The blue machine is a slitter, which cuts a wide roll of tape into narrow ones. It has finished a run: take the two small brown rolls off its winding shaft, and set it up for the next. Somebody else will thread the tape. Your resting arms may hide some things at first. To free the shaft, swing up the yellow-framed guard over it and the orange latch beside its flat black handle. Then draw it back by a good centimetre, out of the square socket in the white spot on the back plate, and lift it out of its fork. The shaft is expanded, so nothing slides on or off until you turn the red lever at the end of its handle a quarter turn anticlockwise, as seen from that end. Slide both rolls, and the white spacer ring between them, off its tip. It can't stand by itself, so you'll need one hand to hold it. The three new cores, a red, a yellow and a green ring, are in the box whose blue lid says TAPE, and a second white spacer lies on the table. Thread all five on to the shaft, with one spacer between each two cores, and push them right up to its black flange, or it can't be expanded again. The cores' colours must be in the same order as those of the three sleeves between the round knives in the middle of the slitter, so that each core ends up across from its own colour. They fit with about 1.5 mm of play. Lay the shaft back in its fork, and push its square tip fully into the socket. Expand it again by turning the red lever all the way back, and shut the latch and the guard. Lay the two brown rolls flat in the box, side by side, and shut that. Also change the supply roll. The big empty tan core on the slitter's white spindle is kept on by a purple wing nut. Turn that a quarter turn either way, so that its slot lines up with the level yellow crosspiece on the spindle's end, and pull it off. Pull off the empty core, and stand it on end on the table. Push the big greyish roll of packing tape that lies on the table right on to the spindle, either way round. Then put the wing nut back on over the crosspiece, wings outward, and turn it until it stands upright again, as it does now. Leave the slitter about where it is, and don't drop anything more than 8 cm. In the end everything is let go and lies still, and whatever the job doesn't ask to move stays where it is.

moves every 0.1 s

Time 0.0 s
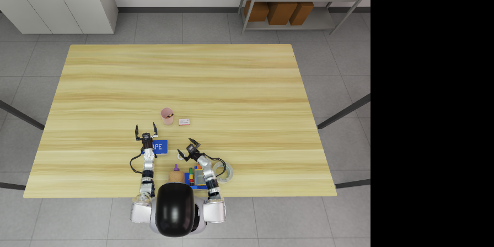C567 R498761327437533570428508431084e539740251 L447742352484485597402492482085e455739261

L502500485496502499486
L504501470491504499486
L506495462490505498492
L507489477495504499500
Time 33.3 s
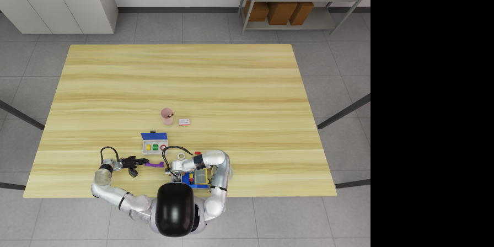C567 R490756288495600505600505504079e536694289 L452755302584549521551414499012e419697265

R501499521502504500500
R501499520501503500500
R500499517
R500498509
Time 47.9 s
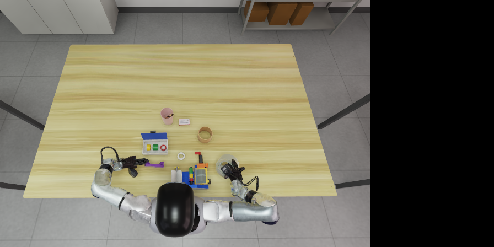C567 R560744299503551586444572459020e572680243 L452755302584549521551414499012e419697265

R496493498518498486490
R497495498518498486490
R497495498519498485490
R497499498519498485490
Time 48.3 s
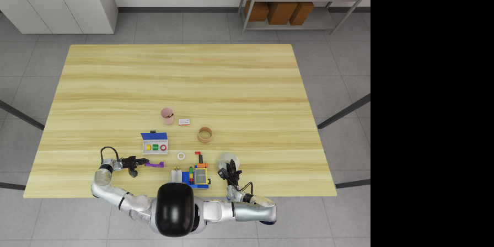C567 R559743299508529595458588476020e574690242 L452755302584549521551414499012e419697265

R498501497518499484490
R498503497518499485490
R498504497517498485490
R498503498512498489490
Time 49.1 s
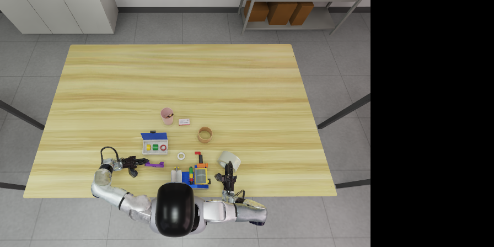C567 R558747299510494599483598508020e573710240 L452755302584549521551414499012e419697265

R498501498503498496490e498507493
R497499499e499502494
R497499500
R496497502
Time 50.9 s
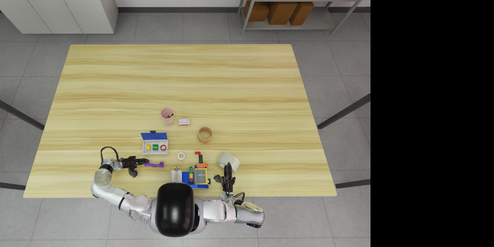C567 R557750298508493599485598509020e571714238 L452755302584549521551414499012e419697265

R502499502
R501499503501500500521
R501499502501501500521
R501500501501501500516
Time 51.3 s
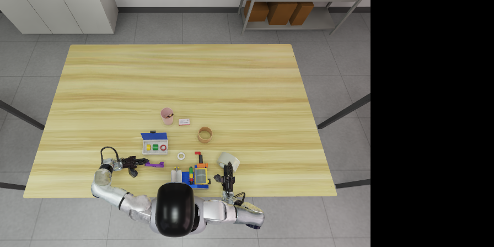C567 R557749298508491599485598510038e571714237 L452755302584549521551414499012e419697265

hold
hold
hold
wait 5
R498501485
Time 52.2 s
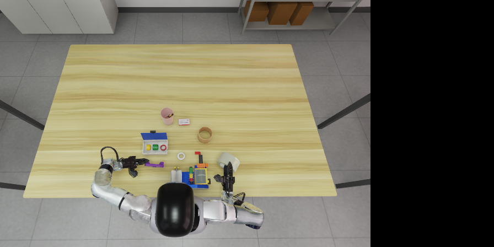C567 R558749298509491599485598510039e571714236 L452755302584549521551414499012e419697265

R496502470
R489499476493497505506
R484495491488494510506
R481493502484493514508e508474500
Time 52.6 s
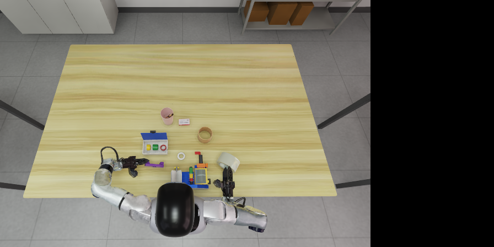C567 R555748292506499600480598502046e572709234 L452755302584549521551414499012e419697265

R481496503481494516506e507473502
R481494506482493516509
R481492508482493516506
R485492508481494517508
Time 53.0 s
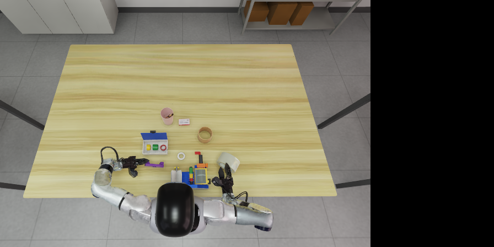C567 R550746294496521598465591479056e574698237 L452755302584549521551414499012e419697265

R488491509481494517506
R496491509481494517509
R502492509481494517506
R508493508482495517508
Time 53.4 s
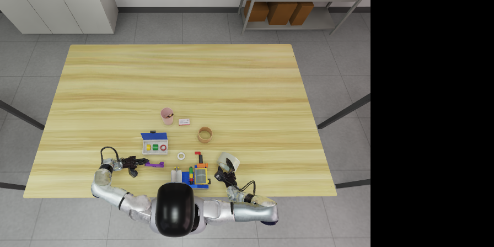C567 R550743297483542589453577455067e573683243 L452755302584549521551414499012e419697265

R512494508482495518506
R514495507483495517509
R516494507483495516506
R516494507484495515508
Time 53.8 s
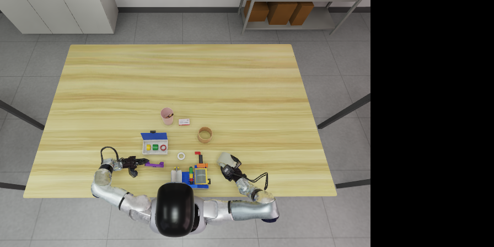C567 R554742299467556576444553437077e570677245 L452755302584549521551414499012e419697265

R517493509484495514506
R514497510484495514506
R512501511485495513500
R509501509490497508500
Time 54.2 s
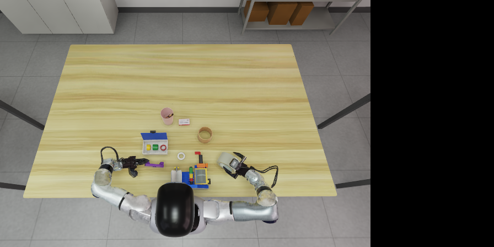C567 R557743301452563561442529424083e572681244 L452755302584549521551414499012e419697265

R506501507491498507500
R502503505490497507500
R502503505490497508500
R503503504489497507500
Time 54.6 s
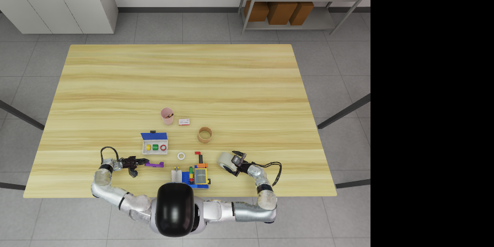C567 R556745302442564551444514419083e574688243 L452755302584549521551414499012e419697265

R502504504488497507500
R502504504489498507500
R504502502493499503500
R505500500497500501500
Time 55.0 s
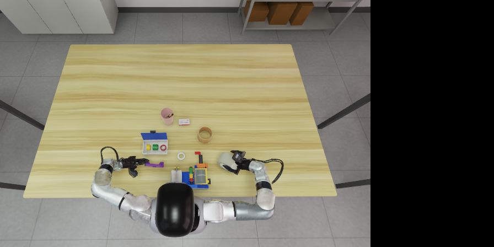C567 R555747302435564542445499416083e575694245 L452755302584549521551414499012e419697265

R504497501
R503496503
R502496503
R502496503
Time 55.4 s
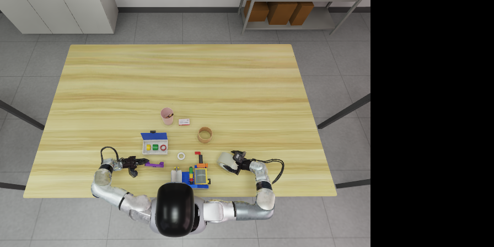C567 R556747302435564541445499416083e575695245 L452755302584549521551414499012e419697265

R501496502
R501497502
R500498501
hold
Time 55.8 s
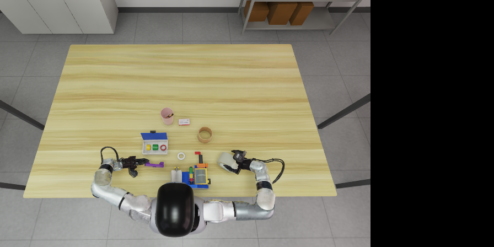C567 R556746303436564542445500416083e575695245 L452755302584549521551414499012e419697265

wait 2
R498504501
R497509502
R496512502
R497515502499502499500
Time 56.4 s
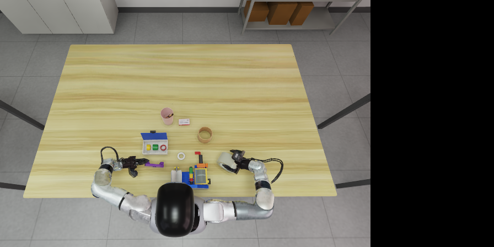C567 R555748304435563542446500416083e575696245 L452755302584549521551414499012e419697265

R498511500499502499460
R499506499499501499460
R499503499499500500460
R500503499499500500460
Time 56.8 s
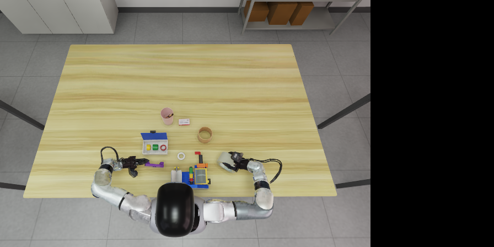C567 R554749304436564543445501417061e575697245 L452755302584549521551414499012e419697265

R500503499499500500460
R500503498499500500460
R498486500499496500490
R496469501499492500490
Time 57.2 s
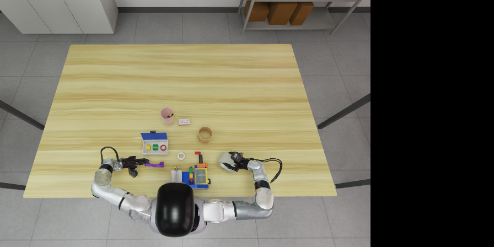C567 R555748303436565540447500415061e575696246 L452755302584549521551414499012e419697265

R487456504499489500490
R477450508501489502490
R467465506501490502490
R461479503501491502490
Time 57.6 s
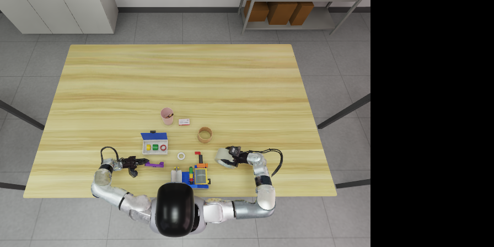C567 R547735305431565531458499409061e574691248 L452755302584549521551414499012e419697265

R459488502501492501490
R459492503501492500490
R459496503501492500490
R458498502501492500490
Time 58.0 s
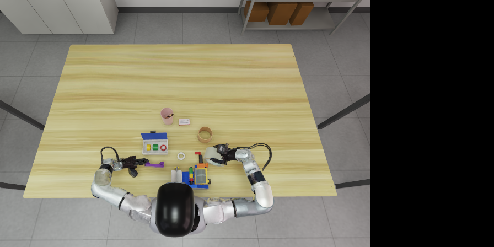C567 R532732306427564524468499405061e574693251 L452755302584549521551414499012e419697265

R474500501501495499490
R474501500500496499490
R468500502501495499490
R458498502501492500490
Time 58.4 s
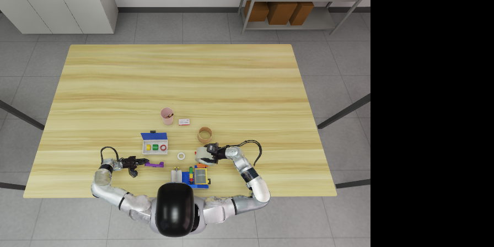C567 R520733307425564519474499403061e573697256 L452755302584549521551414499012e419697265

R474500501501495499490
R475501501500496499490
R469501501501495499490
R458498501501492500490
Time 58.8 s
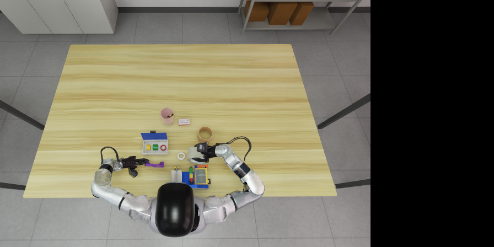C567 R509733307424564514481499402061e569701263 L452755302584549521551414499012e419697265

R474500501501495499490
R475503501501495499490
R470505502501494499490
R461504501502492501490
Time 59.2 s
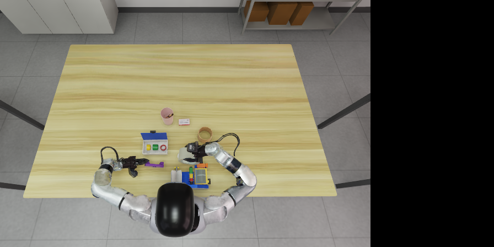C567 R498735306424564507489498401061e564705271 L452755302584549521551414499012e419697265

R466512501502493500490
R469518500502492499490
R473518500502492499490
R479516498503494500490
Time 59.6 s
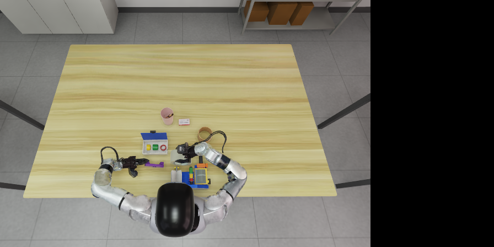C567 R488742305424565500498497400061e557710276 L452755302584549521551414499012e419697265

R485513495503496500490
R487510494503497501490
R489506495503497501490
R491502493502497502490
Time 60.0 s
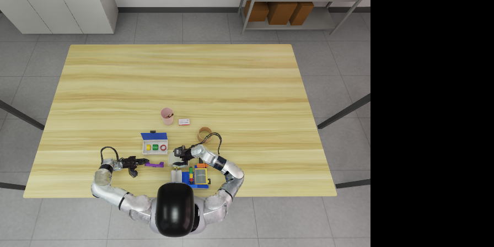C567 R485747303424566499500498400061e555713277 L452755302584549521551414499012e419697265

R494498492502498502490
R494496491502498502490
R495497490502498501490
R496497490
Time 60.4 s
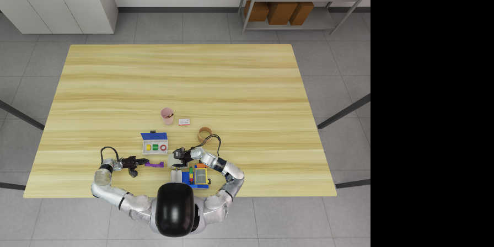C567 R484748301424565500500500400061e555713276 L452755302584549521551414499012e419697265

R496498489
R496497492
R496496495
R495494497
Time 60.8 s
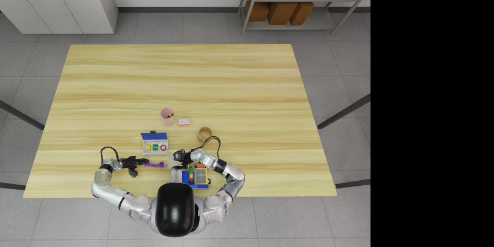C567 R485749299425566500500499400061e556714275 L452755302584549521551414499012e419697265

R495494498501498502490e498504499
R496494498501498502490
R496493500502498502490
R497494501
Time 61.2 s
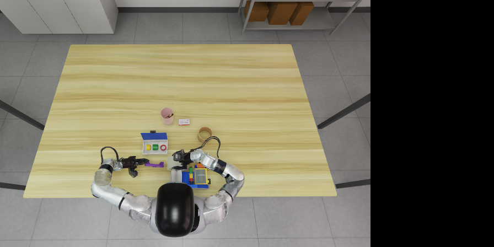C567 R484748299424565499501499400061e556715275 L452755302584549521551414499012e419697265

R498497500
R498498500
R499498500
hold
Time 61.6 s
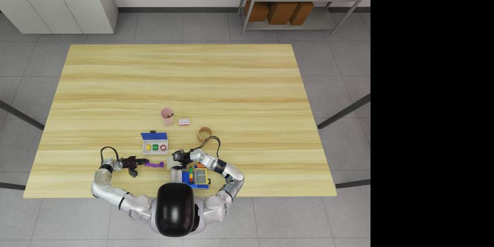C567 R484747299424565499502500400061e555715275 L452755302584549521551414499012e419697265

hold
hold
hold
R498501495
R497501491
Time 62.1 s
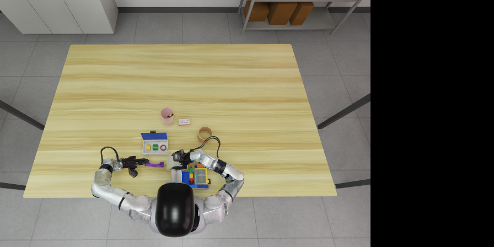C567 R483747298424565499502500400061e556715275 L452755302584549521551414499012e419697265

R497500487
R499499486
R500499484
R500500484
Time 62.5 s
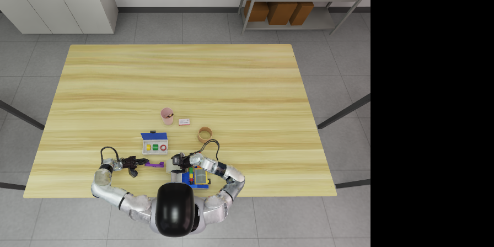C567 R483747294424565500501502400061e556716273 L452755302584549521551414499012e419697265

R500500486
R500501485
R500502485497499500490
R500502489
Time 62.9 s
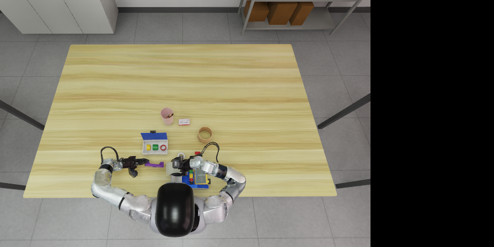C567 R483747290423564500502502400061e557717272 L452755302584549521551414499012e419697265

R500502489
R500502488
R500502489
R500502493
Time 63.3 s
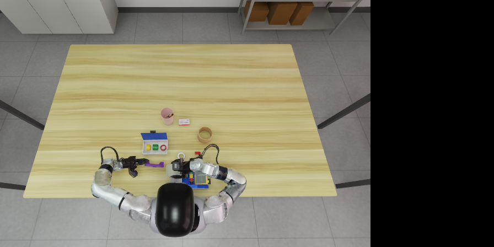C567 R483747288423564500502502400061e558717271 L452755302584549521551414499012e419697265

R501502496
R501502497
R500502497
R500502497
R501502497
